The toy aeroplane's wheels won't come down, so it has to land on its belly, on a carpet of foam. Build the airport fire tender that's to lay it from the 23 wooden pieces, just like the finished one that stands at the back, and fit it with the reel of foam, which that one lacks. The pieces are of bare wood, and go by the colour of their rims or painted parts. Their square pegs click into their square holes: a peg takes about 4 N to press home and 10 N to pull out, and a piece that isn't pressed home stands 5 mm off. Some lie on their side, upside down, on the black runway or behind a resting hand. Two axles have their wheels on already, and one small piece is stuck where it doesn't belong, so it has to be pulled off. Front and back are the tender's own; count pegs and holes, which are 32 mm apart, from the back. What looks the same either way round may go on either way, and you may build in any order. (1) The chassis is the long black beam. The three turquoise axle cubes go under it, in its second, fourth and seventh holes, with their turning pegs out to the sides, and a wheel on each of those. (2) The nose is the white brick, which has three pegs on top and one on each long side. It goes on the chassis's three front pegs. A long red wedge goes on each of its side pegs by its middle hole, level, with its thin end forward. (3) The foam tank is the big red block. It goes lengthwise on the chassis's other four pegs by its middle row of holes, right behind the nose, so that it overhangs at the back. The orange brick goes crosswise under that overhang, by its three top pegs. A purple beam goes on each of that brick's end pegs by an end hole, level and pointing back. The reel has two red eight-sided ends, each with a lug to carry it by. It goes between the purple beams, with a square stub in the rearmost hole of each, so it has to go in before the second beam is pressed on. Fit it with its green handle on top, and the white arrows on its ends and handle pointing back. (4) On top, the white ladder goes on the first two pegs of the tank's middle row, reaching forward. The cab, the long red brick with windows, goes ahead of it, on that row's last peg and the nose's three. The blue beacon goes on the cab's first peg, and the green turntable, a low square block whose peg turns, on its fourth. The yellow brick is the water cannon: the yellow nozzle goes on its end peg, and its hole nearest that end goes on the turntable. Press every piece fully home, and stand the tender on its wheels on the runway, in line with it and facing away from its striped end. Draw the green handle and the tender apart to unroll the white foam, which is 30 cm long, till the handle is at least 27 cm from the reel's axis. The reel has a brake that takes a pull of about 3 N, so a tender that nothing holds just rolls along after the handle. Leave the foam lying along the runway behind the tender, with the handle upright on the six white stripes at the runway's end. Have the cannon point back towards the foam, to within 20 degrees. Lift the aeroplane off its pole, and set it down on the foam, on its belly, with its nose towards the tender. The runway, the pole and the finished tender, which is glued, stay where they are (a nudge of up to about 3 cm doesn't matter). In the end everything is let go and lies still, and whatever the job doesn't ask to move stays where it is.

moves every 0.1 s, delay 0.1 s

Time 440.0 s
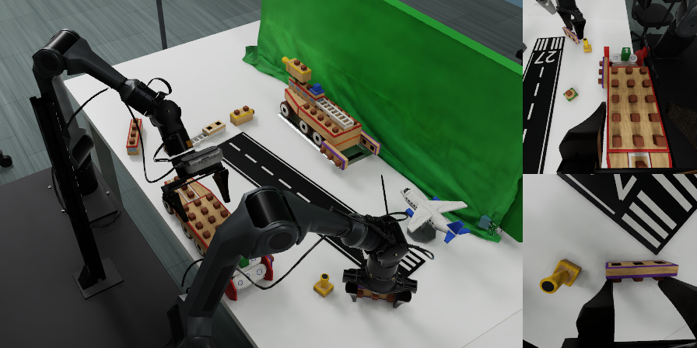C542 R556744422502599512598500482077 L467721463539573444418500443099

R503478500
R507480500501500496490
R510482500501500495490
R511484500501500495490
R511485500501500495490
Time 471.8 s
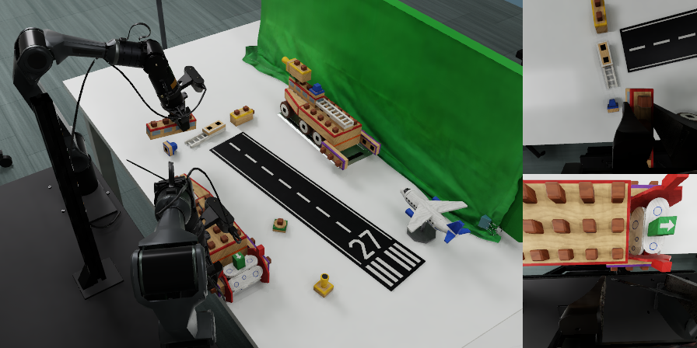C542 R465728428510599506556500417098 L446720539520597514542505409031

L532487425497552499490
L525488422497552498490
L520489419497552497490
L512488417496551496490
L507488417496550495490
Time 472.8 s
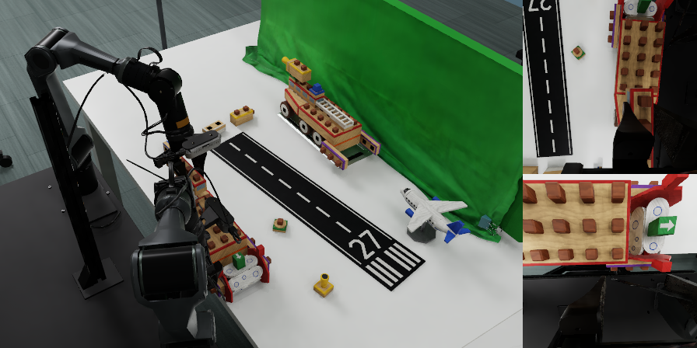C542 R465728428510599506556500417098 L457716478518595475419500442031

L499507487497504499490
L500503490497502499490
L500500492498502498490
L501498494
L501497494
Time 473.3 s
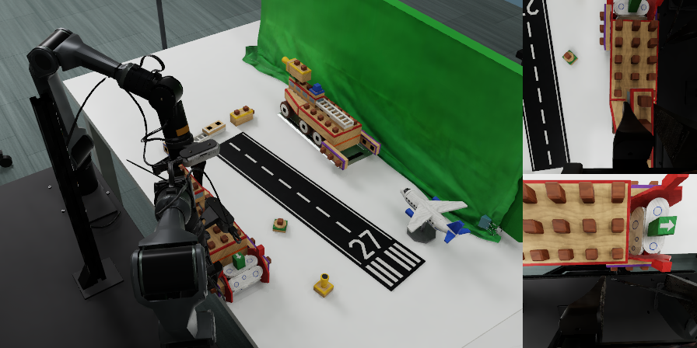C542 R465728428510599506556500417098 L457718476518595474418500443031

L500497495
L500497495
L500497496
L500498497
L500498498
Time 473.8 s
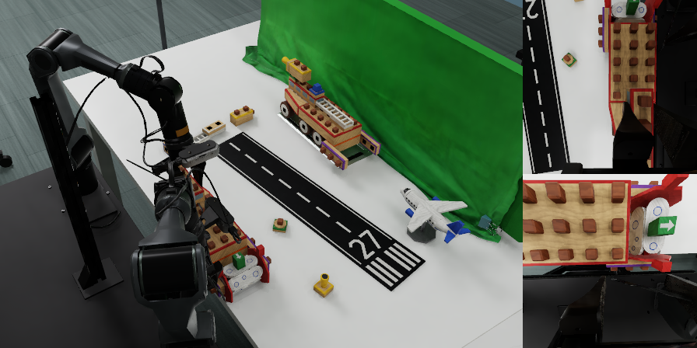C542 R465728428510599506556500417098 L457718475518595473417500444031

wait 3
L501497503500499500490
L502495506500498499490
L501497504
L500500501
L500503500499499500490
L500504500
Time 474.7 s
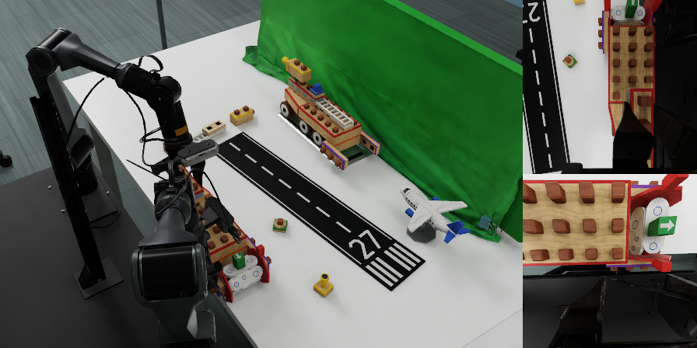C542 R465728428510599506556500417098 L457718475519594472417500444031

L500504499
L500502500
hold
hold
hold
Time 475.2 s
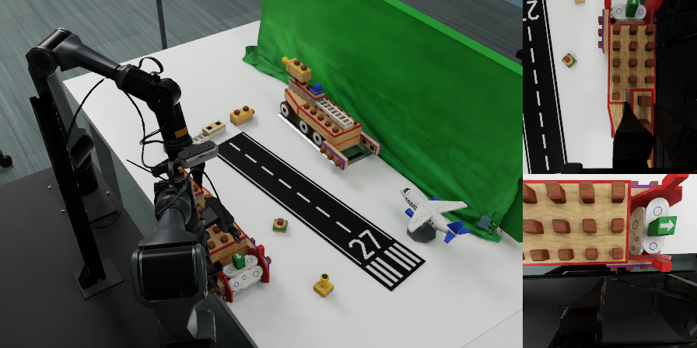C542 R465728428510599506556500417098 L457719475519594472417500444031

L500502500
L500504500
L500504500
L501505500
L500504500
L500505500
L500504500
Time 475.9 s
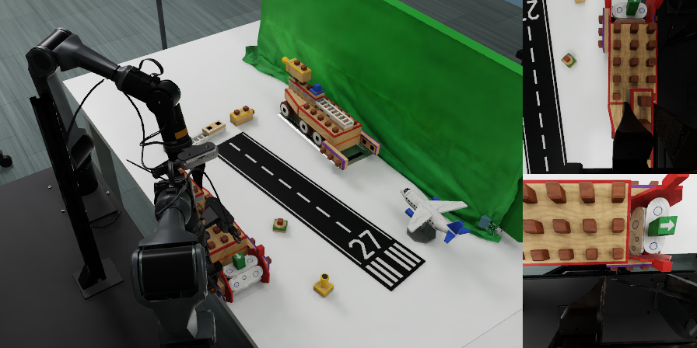C542 R465728428510599506556500417098 L457720475520594472417501444031

L500503500
L500503500
L500503500
L500502500
hold
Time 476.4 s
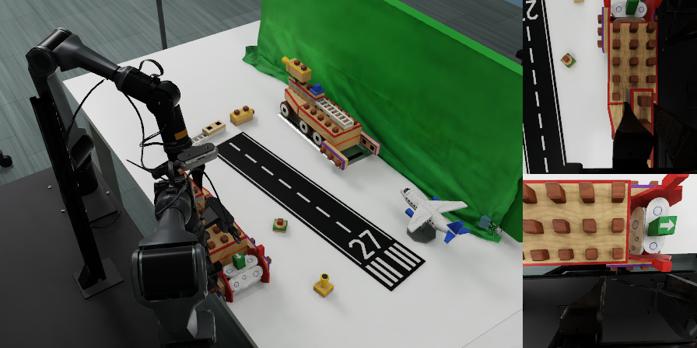C542 R465728428510599506556500417098 L457720475520594472417501444031

hold
L500503500
L500505500
L500506501500501502490
L499506501
L498508501501501503490
L497510502502500504490
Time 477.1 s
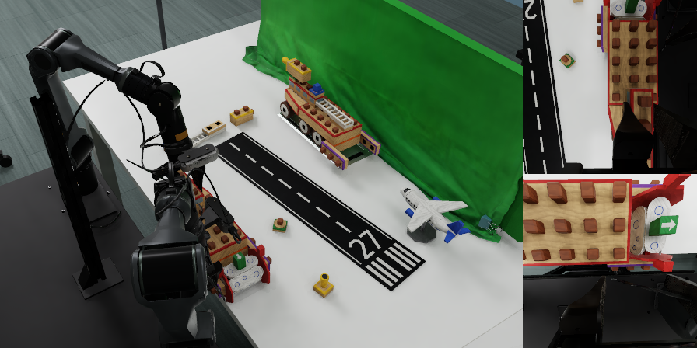C542 R465728428510599506556500417098 L457721475520594471417500444031

L496511503502500504490
L496513503502501505490
L495514503503501505490
L494516503503501506490
L493518504503501507490
L493520504504502507490
L492521505504502508490
L490523506504501509490
L489525507505501509490
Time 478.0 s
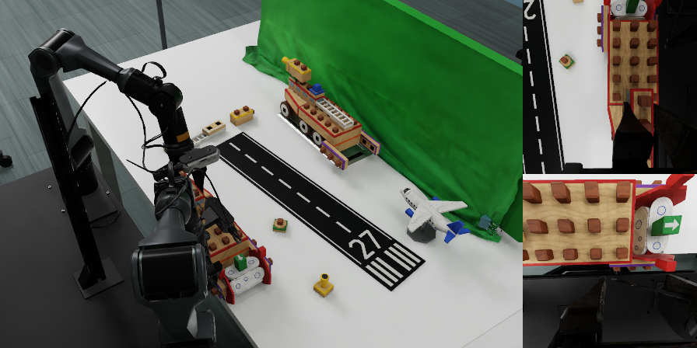C542 R465728428510599506556500417098 L458721474519594471417499444031

L488526508505501510490
L488527508505502510490
L487527508505502510490
L487526508505502510490
L487526509505502510490
L490517508504501507490
L492509506503501503490
L492510506503501504490
L492515507503501505490
L492515507504501505490
L492515507504501505490
L492515507503501505490
L492515507503501505490
L492515507504501505490
L492515506504501505490
L492515507503501505490
L492515507503501505490
L492515507504501505490
L492515507504501505490
L492515507503501505490
L496507503502501503490
L500498500500500500490
L497499505
L494500509
L492501512
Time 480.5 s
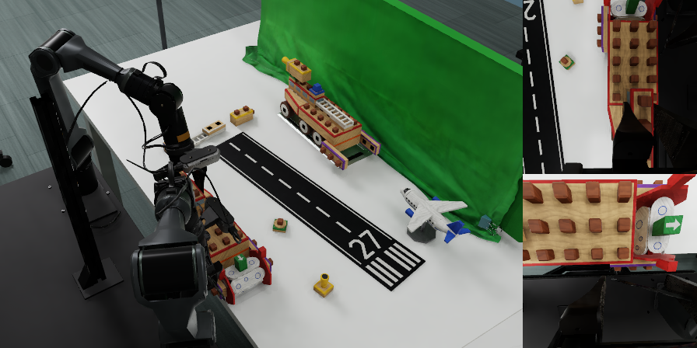C542 R465728428510599506556500417098 L458721474519594470417499444031

L491501513
L491501513
L491501512
L491501512
L491501512
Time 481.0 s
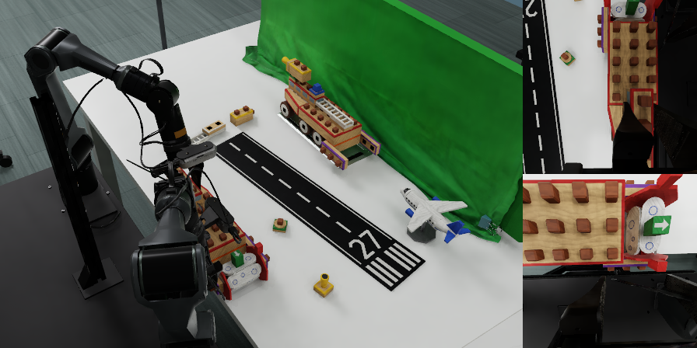C542 R465728428510599506556500417098 L456721477520593470417499444031

L492501511
L493501509
L494501507
L495501506
L495501505
